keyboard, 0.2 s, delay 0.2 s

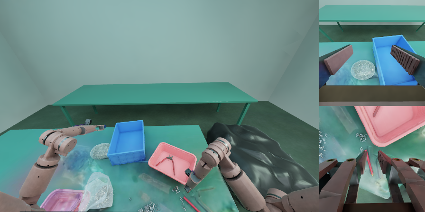R 150 676 262, -5 99 12, 83 -2 56, 26. L -422 498 555, 0 58 82, 100 0 -1, 81. Base. Camera 786, -1 53 85, 100 2 0

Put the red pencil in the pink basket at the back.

R> d10 f25 s17 k1 q5 l1 z5
